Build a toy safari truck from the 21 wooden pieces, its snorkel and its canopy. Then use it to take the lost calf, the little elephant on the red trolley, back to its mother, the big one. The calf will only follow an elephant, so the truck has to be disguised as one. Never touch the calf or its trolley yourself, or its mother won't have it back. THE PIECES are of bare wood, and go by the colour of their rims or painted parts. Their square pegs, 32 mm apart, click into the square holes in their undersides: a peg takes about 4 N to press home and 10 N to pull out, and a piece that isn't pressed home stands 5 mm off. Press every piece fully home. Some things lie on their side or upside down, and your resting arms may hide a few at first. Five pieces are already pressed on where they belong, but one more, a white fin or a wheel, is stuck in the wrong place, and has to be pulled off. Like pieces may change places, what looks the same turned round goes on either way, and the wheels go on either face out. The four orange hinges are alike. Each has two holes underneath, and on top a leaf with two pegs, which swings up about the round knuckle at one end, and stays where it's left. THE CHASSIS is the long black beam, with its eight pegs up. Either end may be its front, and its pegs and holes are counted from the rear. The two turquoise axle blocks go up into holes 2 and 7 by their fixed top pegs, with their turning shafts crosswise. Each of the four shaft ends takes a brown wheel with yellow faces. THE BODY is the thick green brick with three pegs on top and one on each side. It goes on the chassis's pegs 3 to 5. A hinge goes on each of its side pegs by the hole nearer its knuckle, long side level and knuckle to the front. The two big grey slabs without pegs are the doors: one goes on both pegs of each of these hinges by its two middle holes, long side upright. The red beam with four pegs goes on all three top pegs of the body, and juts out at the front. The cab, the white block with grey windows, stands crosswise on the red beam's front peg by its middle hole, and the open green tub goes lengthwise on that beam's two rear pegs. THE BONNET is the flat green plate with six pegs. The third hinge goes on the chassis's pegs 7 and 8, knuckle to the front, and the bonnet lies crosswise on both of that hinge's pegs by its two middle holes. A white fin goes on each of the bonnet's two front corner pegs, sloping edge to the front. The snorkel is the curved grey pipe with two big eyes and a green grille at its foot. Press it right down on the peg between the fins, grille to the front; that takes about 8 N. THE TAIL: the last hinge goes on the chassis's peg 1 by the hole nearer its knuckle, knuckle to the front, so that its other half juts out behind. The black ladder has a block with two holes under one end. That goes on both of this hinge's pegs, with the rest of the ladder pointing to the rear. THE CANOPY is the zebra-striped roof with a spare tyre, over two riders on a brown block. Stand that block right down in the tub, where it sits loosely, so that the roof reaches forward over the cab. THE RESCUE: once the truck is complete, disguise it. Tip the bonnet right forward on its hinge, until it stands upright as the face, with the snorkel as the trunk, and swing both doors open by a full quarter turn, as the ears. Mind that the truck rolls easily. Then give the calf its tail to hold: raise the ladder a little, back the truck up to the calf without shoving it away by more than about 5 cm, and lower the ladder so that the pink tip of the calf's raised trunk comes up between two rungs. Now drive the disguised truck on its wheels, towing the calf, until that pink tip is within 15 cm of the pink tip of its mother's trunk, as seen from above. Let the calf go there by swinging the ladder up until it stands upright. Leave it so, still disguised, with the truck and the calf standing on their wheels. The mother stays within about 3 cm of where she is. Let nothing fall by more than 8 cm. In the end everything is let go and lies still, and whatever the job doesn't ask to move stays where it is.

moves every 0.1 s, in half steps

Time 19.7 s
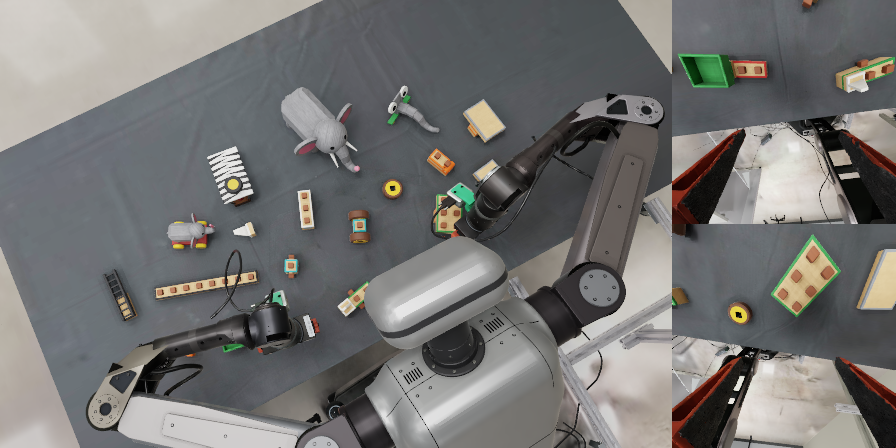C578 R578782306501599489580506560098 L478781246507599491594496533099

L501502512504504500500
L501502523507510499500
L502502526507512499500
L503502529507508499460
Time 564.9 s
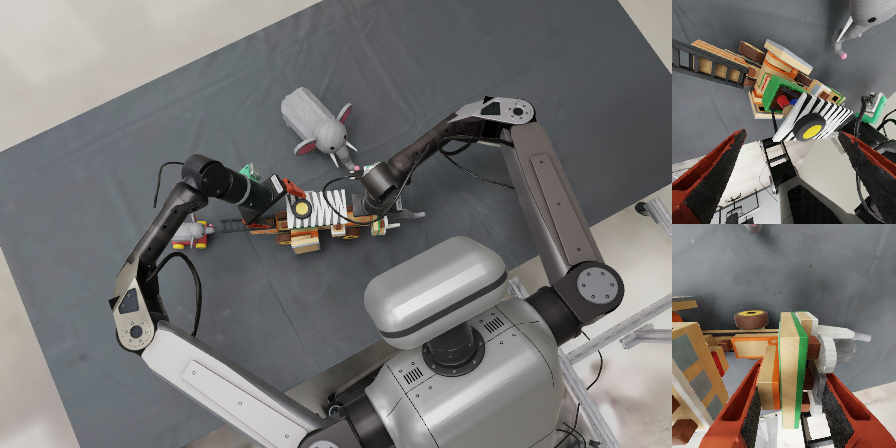C578 R523794319501600501600499508047 L474767313553584495572458556097

L483508514496476466500
L483508516497476467500
L482510517499476468500
L482510517499476468500
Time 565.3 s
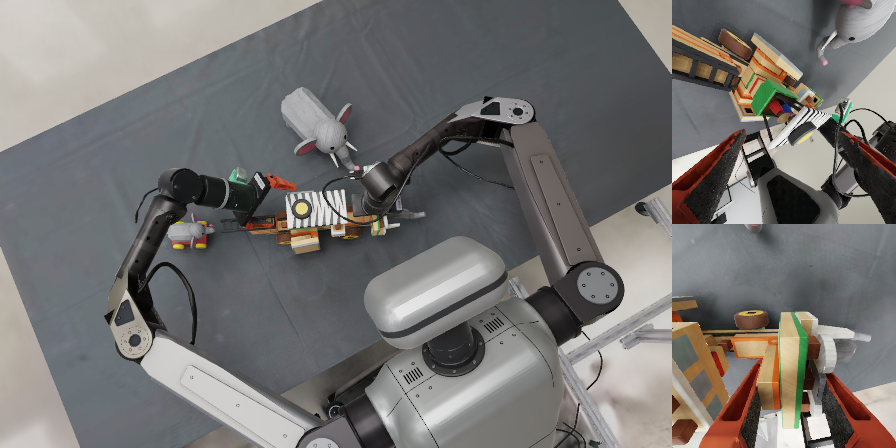C578 R523794319501600501600499508047 L472768316572569504551444566097

L480512521499474468500
L479512523499474468500
L479516523499478477500
L481516524499482486500
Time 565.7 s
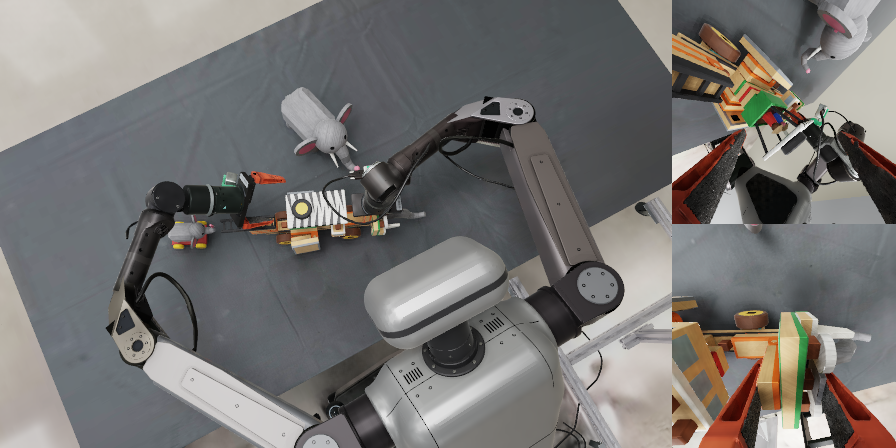C578 R523794319501600501600499508047 L469771320582555515529437572097

L483514523499484488500
L487512520500488491500
L491516520498490495500
L496516525498492499500
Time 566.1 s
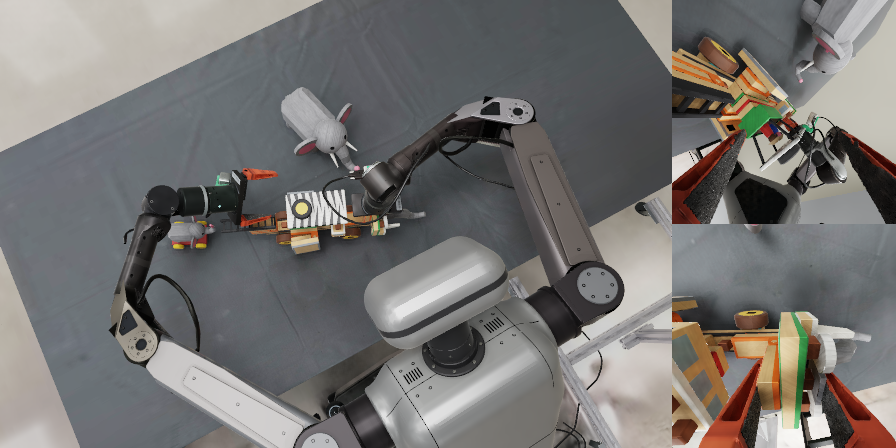C578 R523794319501600501600499508047 L466773324583551521520436574097

L498516524497494501500
L498516521498494499500
L497516519498494499500
L498516517497496501500
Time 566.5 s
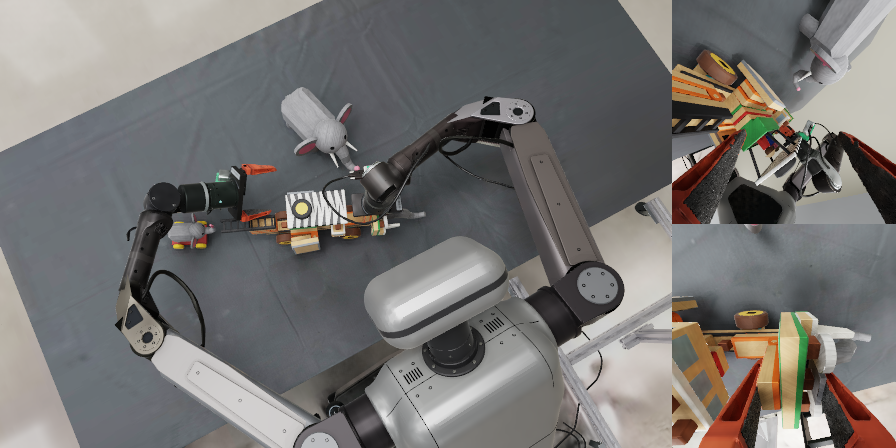C578 R523794319501600501600499508047 L465776328583551524516438576097

L500508513
L506506510498498499500
L508508506
L508512506
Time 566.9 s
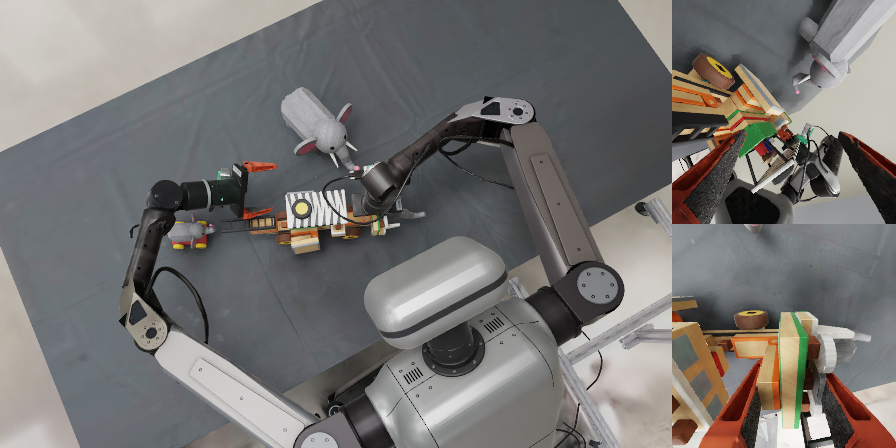C578 R523794319501600501600499508047 L466778330583551524515438577097

L507510508
L506508510498500499500
L506508510
L508508506
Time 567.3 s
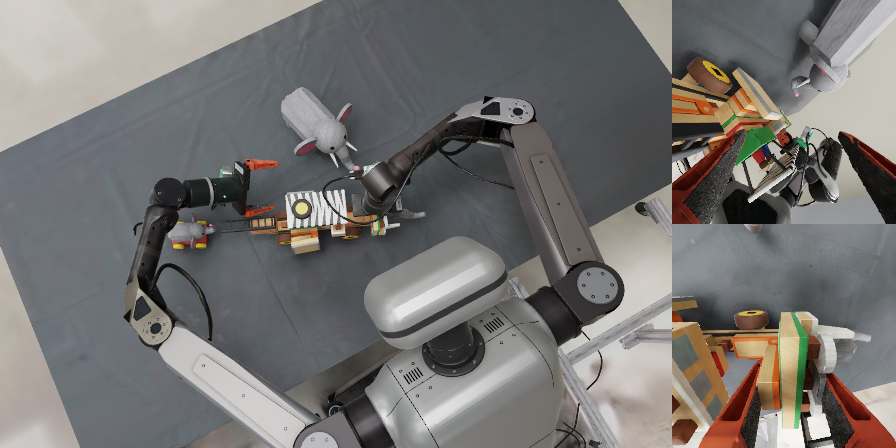C578 R523794319501600501600499508047 L467779331582551525515439578097

L507508504
L505506503498500499500
L504504502
L505504503
